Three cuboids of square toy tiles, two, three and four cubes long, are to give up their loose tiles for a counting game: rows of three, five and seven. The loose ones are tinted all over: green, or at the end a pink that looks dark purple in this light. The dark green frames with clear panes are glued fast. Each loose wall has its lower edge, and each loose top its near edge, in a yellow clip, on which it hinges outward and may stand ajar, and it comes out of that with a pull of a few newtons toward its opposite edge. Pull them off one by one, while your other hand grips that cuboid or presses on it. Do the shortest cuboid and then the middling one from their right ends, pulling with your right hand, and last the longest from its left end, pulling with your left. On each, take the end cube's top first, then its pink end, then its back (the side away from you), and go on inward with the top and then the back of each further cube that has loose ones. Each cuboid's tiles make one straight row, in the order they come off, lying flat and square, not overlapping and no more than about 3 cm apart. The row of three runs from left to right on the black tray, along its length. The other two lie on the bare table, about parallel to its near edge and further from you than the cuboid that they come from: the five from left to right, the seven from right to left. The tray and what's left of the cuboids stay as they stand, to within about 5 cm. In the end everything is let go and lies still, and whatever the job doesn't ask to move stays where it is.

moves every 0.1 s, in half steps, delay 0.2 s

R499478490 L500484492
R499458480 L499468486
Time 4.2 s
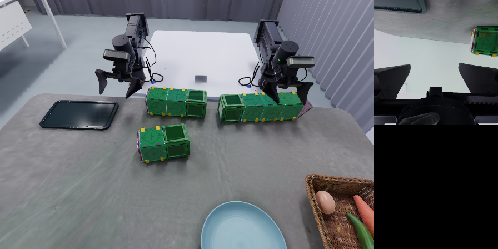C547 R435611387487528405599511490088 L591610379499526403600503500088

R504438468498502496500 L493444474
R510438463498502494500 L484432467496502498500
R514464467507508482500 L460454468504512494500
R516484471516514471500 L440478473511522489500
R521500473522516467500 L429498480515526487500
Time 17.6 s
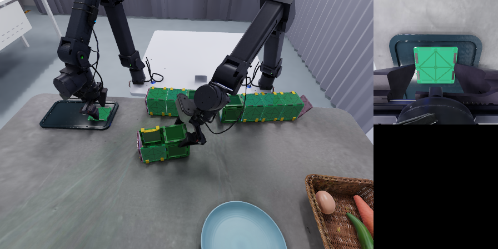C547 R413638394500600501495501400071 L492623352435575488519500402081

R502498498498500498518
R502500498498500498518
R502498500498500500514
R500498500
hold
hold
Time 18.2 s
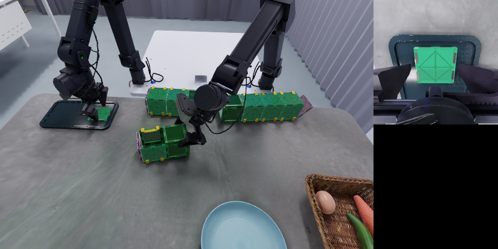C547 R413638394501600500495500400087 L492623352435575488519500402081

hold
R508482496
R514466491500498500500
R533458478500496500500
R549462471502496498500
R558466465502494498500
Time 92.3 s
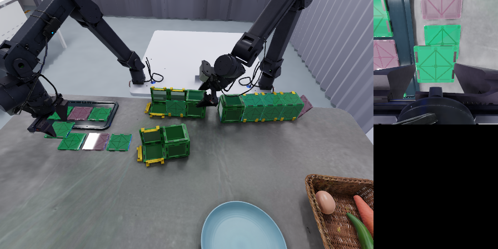C547 R390629364501600498495498400070 L511623399434575507491501400081

R455524488
R461520490500498502490
R471516489
R479518491
R486520495
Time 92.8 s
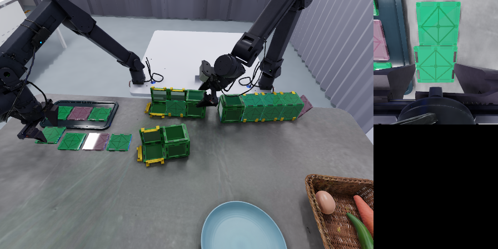C547 R381634362502600499496499400070 L511623399434575507491501400081

R490522497
R490520497
R490522495
R488522495
R490518497
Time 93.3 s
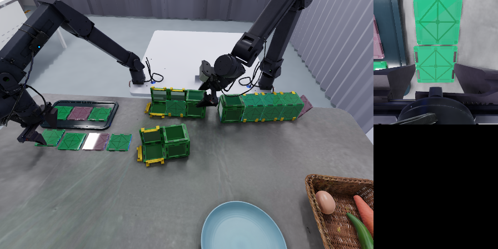C547 R380637362502600500497500400070 L511623399434575507491501400081

R492512498
R492508496
R492506496
R494506496
R492506496
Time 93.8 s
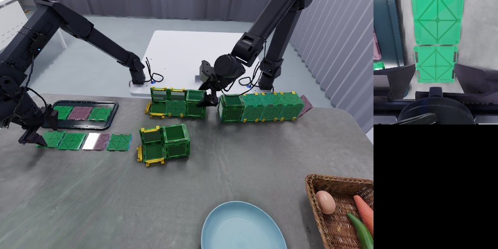C547 R379639361502600500497500400070 L511623399434575507491501400081

R494504498
R496502498
hold
hold
hold
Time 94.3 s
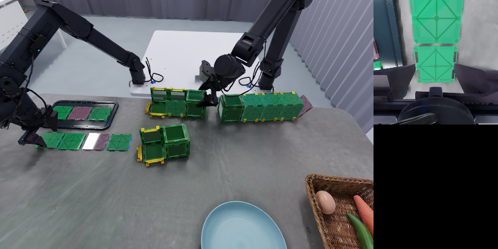C547 R378640361502600499497499400070 L511623399434575507491501400081

hold
R500500500502500502518
R500500500502500500518
R502500502500500500514
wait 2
R498496498
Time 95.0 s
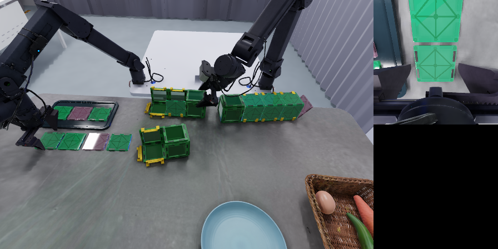C547 R378640361501600500497500400087 L511623399434575507491501400081

R498496498
R504478500
R510460501500498500500
R537460512500486500500
R561470523502476498500
R563482523502472498500
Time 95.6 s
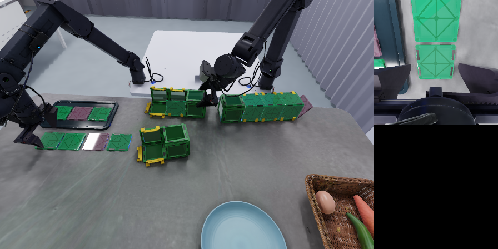C547 R379636361500600499498499400087 L511623399434575507491501400081

R563486521502472500500
R565486523500470500500
R565484521500470500500
R563484521500470502500
R565486523500470502500
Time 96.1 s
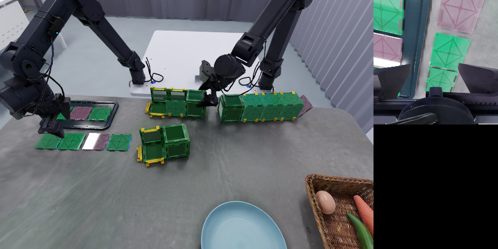C547 R395630367502600500519500402087 L511623399434575507491501400081

R563486523500472502500
R561484523500472502500
R563484525500470502500
R563484525500470500500
R563484525500472500500
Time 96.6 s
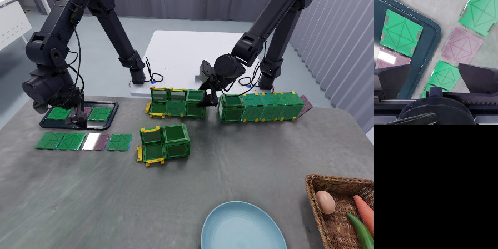C547 R411626372501600500541500409087 L511623399434575507491501400081

R567484526502470500500
R565484527502472500500
R566484529502472502500
R566484529502472502500
R564484527502472500500
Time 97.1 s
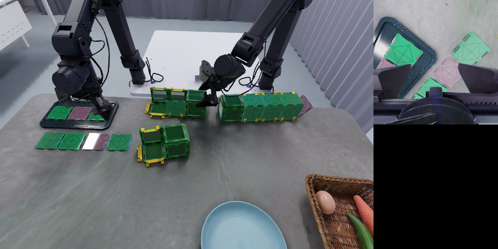C547 R425622377501600500560499420087 L511623399434575507491501400081

R562484529502472500500
R566484531500470500500
R564484529500472500500
R564484527502472502500
R566484529502472502500
